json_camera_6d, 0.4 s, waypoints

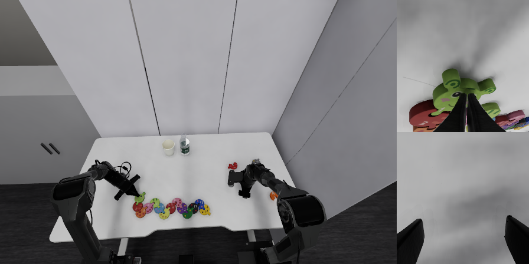R 223 283 871, -6 58 81, 23 -79 58, 75. L -312 320 870, 51 70 50, 66 -69 30, 0. Camera 880, 1 -69 -72
{"right": {"position": [0.223, 0.283, 0.871], "rotation": [-0.971, -0.223, 0.082, 0.229, -0.785, 0.576], "gripper": 0.075}, "left": {"position": [-0.312, 0.320, 0.870], "rotation": [-0.555, -0.175, 0.814, 0.657, -0.692, 0.299], "gripper": 0.000}}

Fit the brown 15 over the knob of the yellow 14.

{"right": {"position": [0.380, 0.237, 0.930], "rotation": [-0.986, 0.132, -0.104, -0.168, -0.757, 0.631], "gripper": 0.076}, "left": {"position": [-0.313, 0.324, 0.871], "rotation": [-0.557, -0.180, 0.811, 0.665, -0.682, 0.305], "gripper": 0.000}}
